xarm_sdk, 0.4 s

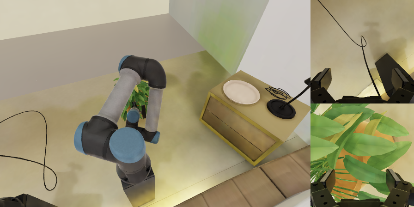R 502 -400 214, 71 -22 -67, -64 18 -74, 70. L 332 250 751, 1 -2 -100, -66 -75 1, 85. Camera -279 -233 1152, 62 -26 -74, -39 -92 0
right.set_servo_cartesian([502.1, -400.3, 213.7, -131.9, -0.7, -106.5])
right.set_gripper_position(703)
left.set_servo_cartesian([331.6, 250.0, 750.8, 179.3, -1.3, -41.3])
left.set_gripper_position(850)

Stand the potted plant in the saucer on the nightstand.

right.set_servo_cartesian([506.4, -398.6, 200.5, -132.2, -0.4, -106.5])
right.set_gripper_position(705)
left.set_servo_cartesian([331.5, 250.0, 750.7, 179.3, -1.3, -41.3])
